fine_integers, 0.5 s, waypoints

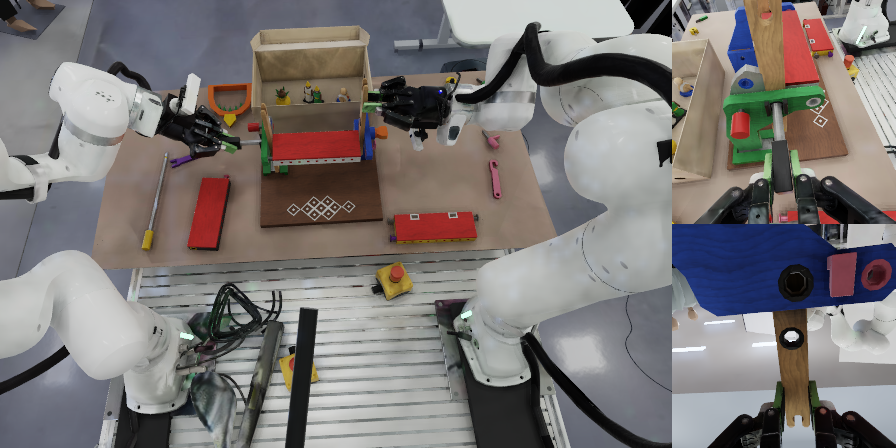R 400 -122 285, 0 99 13, -100 0 1, 27. L 394 194 177, -2 -77 -64, -100 2 0, 17. Camera -193 -21 939, 43 -2 -90, -7 -100 -1
40020,-12223,28503,-11087,11225,12725,2701,39410,19436,17674,16792,-17148,7827,1688

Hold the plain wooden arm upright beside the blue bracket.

39601,-12284,27253,-11076,11209,12728,0,39383,19459,17749,16862,-17064,7906,21
